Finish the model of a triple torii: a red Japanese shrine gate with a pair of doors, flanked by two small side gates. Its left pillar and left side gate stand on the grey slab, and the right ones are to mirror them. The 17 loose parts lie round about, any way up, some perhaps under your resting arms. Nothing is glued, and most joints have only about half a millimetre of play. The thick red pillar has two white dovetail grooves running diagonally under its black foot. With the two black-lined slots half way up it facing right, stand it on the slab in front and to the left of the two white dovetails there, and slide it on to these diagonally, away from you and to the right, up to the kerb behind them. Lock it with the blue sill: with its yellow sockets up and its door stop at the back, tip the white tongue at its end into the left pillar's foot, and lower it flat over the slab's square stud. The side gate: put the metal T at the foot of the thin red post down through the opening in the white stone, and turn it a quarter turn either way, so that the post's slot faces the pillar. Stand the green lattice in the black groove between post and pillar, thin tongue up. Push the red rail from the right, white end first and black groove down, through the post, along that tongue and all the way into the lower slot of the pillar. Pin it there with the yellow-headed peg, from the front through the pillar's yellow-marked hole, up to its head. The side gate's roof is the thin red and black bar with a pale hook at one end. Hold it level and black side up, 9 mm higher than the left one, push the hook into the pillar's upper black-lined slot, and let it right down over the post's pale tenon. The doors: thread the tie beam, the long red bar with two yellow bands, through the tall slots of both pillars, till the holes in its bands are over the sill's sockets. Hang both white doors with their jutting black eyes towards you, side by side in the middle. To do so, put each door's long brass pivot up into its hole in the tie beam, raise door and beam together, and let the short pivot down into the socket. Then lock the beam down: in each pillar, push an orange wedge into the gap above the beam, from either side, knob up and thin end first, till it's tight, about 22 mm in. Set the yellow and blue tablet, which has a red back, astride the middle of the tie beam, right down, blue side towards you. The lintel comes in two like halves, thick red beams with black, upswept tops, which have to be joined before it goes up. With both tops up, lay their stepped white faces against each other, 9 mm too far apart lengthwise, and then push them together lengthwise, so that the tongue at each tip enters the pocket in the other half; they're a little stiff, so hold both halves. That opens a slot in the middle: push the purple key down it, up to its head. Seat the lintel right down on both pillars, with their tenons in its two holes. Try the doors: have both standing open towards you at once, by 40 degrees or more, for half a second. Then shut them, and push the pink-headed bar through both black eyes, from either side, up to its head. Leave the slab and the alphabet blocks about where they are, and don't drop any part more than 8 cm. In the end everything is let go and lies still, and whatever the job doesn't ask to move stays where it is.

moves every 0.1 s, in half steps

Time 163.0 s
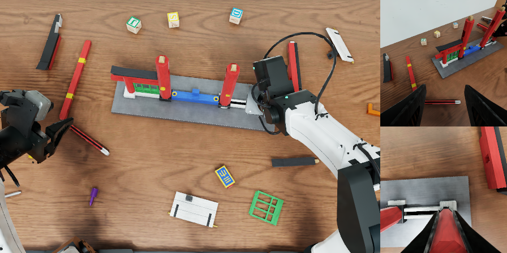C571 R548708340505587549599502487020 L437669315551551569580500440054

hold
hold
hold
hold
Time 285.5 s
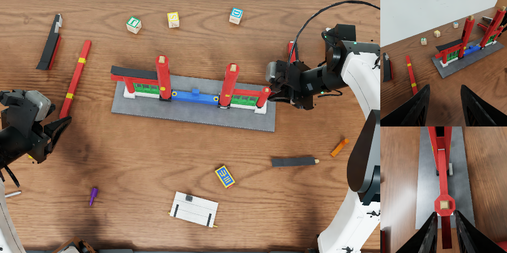C571 R551701339435576508512500599025 L437670315551551569581500441044

R531472496500504500500 L466542486493490503500
R537466495503506501500 L452564479489484505500
R532464493505506502500 L448580474487484506500
R522460491508506503500 L448580474486484508500
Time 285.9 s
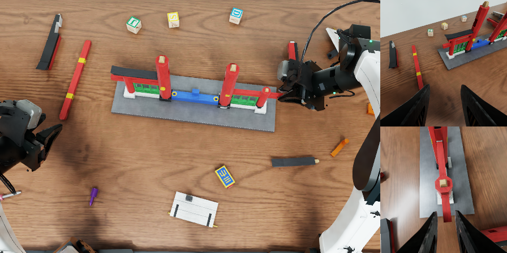C571 R557699338435575508517503599025 L429677312544554572586498449044

R519450488511510504500 L448580474486484508500
R518440481514516507500 L447580473486484508500
R515440474513518510500 L449578472485486506500
R512444467511524515500 L451580471485486506500
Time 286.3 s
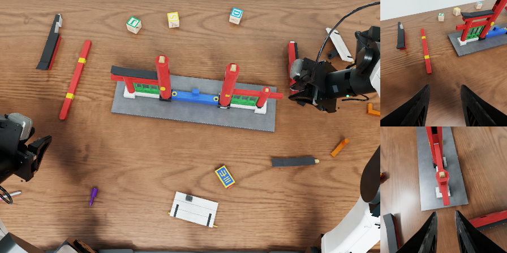C571 R562693337435574518524498597025 L420688309535559572590498457044

R510450463507528517500 L451580471486486508500
R509450461506530519500 L452578470485486506500
R509448461506530519500 L452580468485484506500
R509448461506530519500 L452580468485484506500
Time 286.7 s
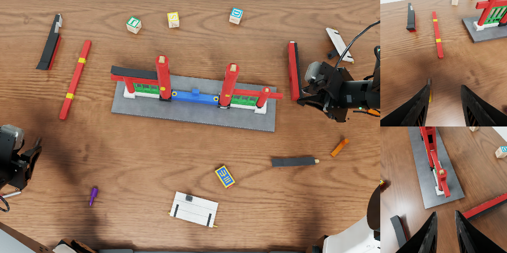C571 R567687332435569531539495592025 L410699306526564572594500466044

R508452462504530520500 L455580467483484505500
R511450459507534521500 L455580467482484503500
R512448456506536524500 L455578467484484503500
R507456460505530522500 L469564472486488502500
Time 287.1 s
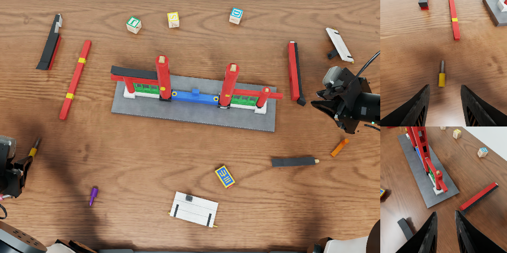C571 R571680328438563546555494583025 L401710302517569570597501475044

R506458463505528522500 L489542479489494500500
R504464463503528523500 L501522487492498501500
R506464463502526521500 L504516489
R496472471503518516500 L504514489
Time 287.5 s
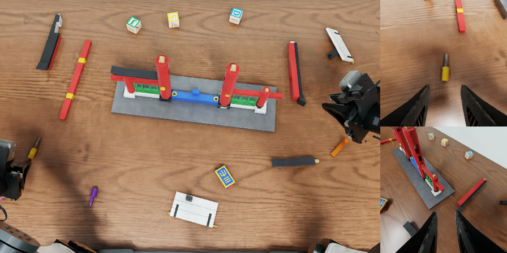C571 R575675324441558557567495574025 L400712301516571569597501477044

R496478476502514514500 L505514491
R496482476502514514500 L505512491
R498482475504514514500 L503510492
R494482476505512511500 L502506495
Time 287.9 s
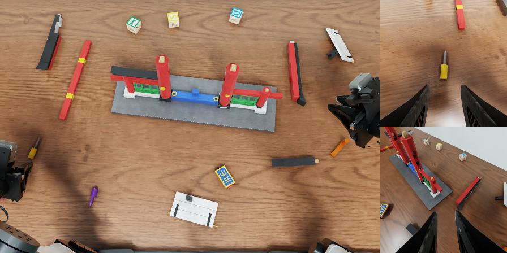C571 R577672322444554562573497568025 L401713300516572568597500477044

R492484477503510512500 L501504497
R495486478503510512500
R495486478503510512500
R492490482502508510500
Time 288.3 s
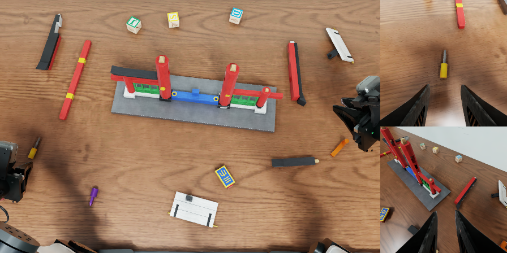C571 R578670320446552566577498564025 L401713300516572568597500477044

R488492483501504508500
R487498486501502508500
R488500488501500506500
R486500488
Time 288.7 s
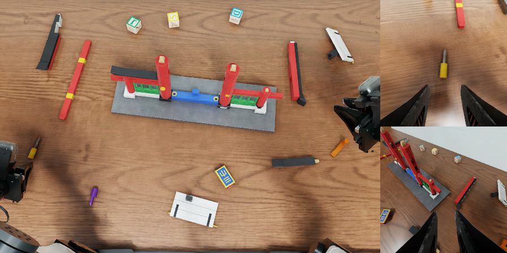C571 R578670320447551567578499563025 L401714300516572568597500477044

R486498488
R489498489
R493498494
R497500497
